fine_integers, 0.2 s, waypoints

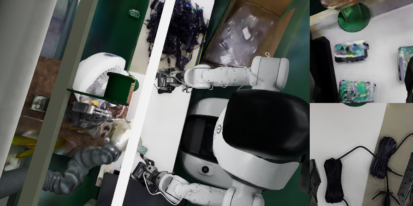R 389 -203 113, 75 10 -65, 24 -96 12, 85. L 405 238 133, 85 -17 -49, -28 -95 -15, 92. Camera 339 82 1448, 4 -12 -99, -97 -25 -1
38878,-20309,11337,28122,4196,13137,8516,40481,23765,13298,26575,-5033,15788,9204

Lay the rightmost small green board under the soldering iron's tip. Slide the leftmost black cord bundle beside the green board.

34973,-17578,4594,28141,4995,12336,6608,38518,16953,4943,26518,-5418,15885,7909
